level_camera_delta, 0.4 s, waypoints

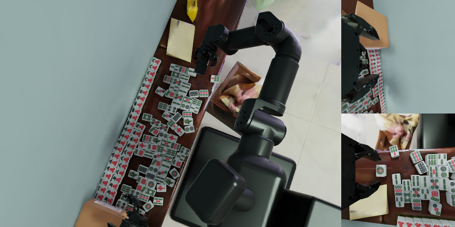R 171 1437 491, 0 100 0, -93 0 37, 45. L -225 1221 -186, -72 57 40, 49 -1 87, 82. Camera 1489, 0 99 15, 100 0 0

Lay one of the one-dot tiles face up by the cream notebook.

R502519498500500500489
